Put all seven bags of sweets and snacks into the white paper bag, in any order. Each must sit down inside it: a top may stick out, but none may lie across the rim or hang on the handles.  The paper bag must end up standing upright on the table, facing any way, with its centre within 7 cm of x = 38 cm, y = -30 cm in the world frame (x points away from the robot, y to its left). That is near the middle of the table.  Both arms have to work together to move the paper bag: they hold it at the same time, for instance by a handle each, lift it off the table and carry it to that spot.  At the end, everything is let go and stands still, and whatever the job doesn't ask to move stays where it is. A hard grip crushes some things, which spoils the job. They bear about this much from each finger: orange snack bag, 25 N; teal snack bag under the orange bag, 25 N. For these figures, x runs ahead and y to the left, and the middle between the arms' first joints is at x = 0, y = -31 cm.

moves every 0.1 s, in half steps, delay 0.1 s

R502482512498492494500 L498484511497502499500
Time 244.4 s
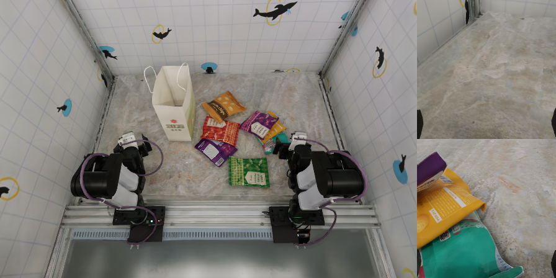C561 R579722375508537593599506489096 L409715376464526590593501537096

R504464522496484489500 L495468523496504499500
R506440530496474482500 L496444531493506498495
R499430528493466481500 L494436530489508498495
R490440508484458478500 L498446513480510497493
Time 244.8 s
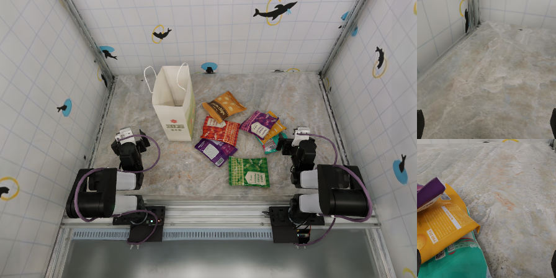C561 R582712379506533594600499494096 L408704380465523591593499536091

R482448492477452477500 L502458499471514498500
R475446477476448475500 L510456486467516497494
R470440468478446474500 L513444478467518497500
R460436455479444476500 L526428467468522494492
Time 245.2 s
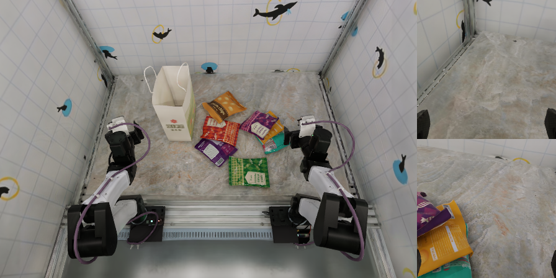C561 R583700379494539592598485513096 L407692380470529591595499531084

R455432446480442475500 L538420457468524494494
R448428438480442475500 L554416449466526493492
R441428432483442476500 L567414444465528491494
R435430426484442478500 L580416452465530491491
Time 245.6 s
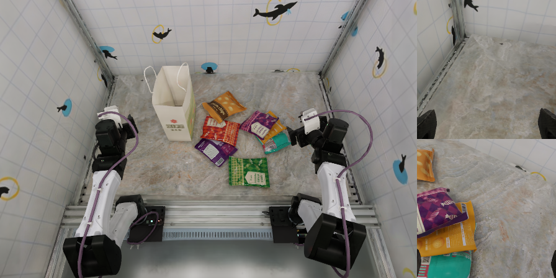C561 R579686373479546586589473537096 L413673376480538591598499522073

R435430419484442478500 L591416457466530489494
R433428416486442478500 L593420469466526489492
R433426414486442479500 L593422479466524489494
R431432410484444480500 L588430485467518491492
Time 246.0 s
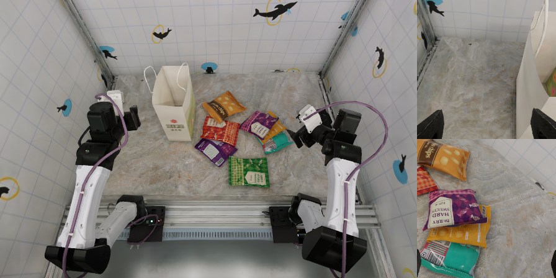C561 R573672364466554577572462558096 L429653373500547588600496502062

R433436409483444483500 L581426488471514491494
R432438405483444483500 L574428488474510492492
R431440404483442483500 L568426488478508493495
R430438400484442485500 L562434490481508494494
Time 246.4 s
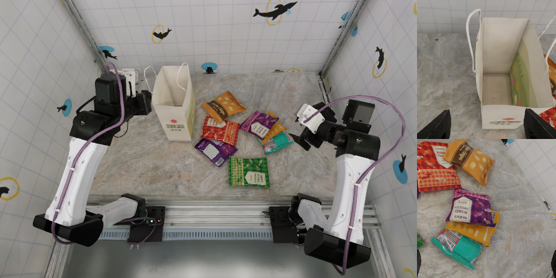C561 R567659354458562567551455573096 L446639375513556582599491491052

R433436397484442485500 L561442491481508494500
R447462417485458493500 L532470488484502497500
R463488439485472499500 L509492484487498500500
R476508456485486505500 L491510480490496502500
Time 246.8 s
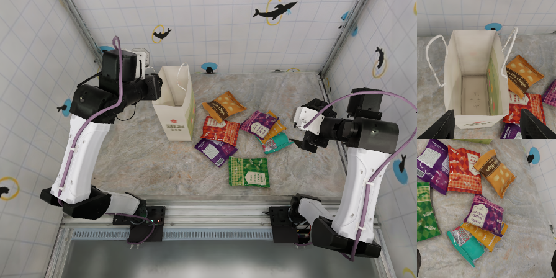C561 R561651345452568555530453583096 L454631376519560578598487486049

R482504468489490506500 L490502484494496502500
R483498476492492507500 L494496489
R484496480494494506500 L495492491
R486492484496496508500 L496492495
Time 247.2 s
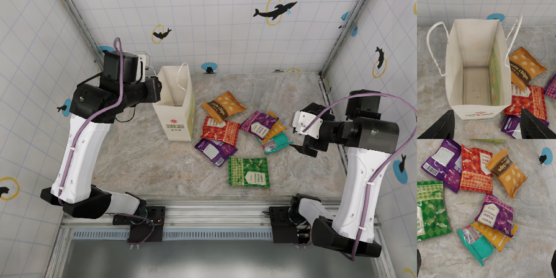C561 R560652343450570552528456586096 L453633375518563576598487488049

R488492490498496507500 L497494497
R491494493
R495496498
hold
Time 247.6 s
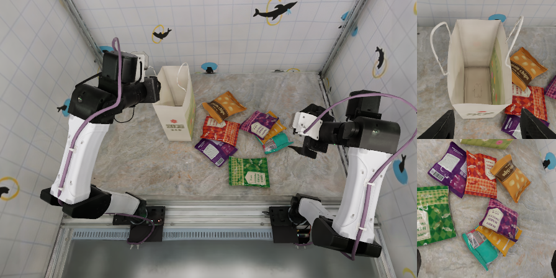C561 R559651341448569550527458586096 L453632374517563576599488489049

hold
hold
hold
L514516497508512505500
L527532492517524511500
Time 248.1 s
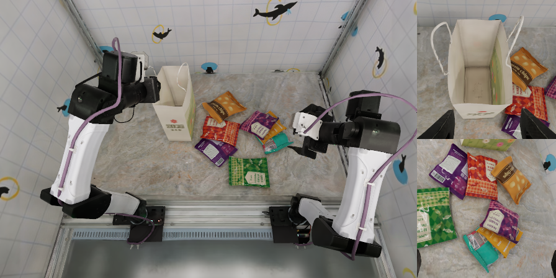C561 R558651341447568550527458586096 L453632374517563576599488488049

L536546489527536516500
L540534494538540516500
L546522498545544513500
L554518502547546513500
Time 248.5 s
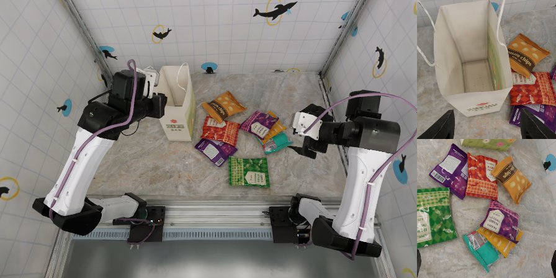C561 R558651341447569550528458587096 L457645370523560577596500472049

L556522501547548513500
L558522501547548513500
L560522495547548513500
L561520493547550513500
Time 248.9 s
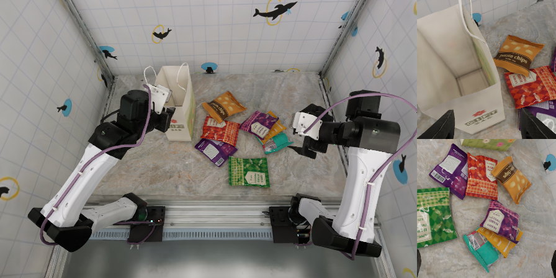C561 R558651341447569550528458587096 L463655369534551579587515454049

L560522489549550512500
L559524487548550510500
L560526485548550510500
L560524483548550510500
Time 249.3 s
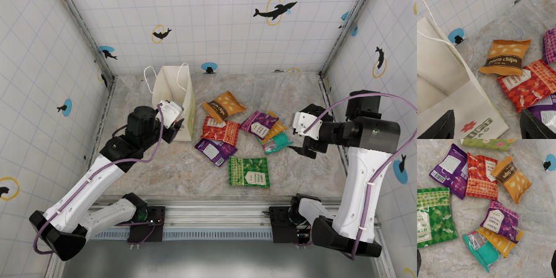C561 R558651341447569550527458587096 L470665367546543578574530439049

L561524480548552510500
L560524476548552510500
L559524475550552510500
L557524471550552510500
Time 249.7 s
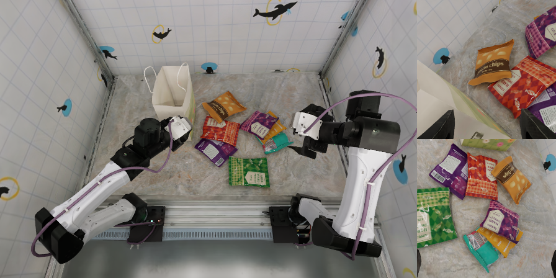C561 R558651341447569550527458587096 L477675365559537572556546431049

L557524469552552509500
L556526467550552510500
L556532467550552510500
L555538465548552510500
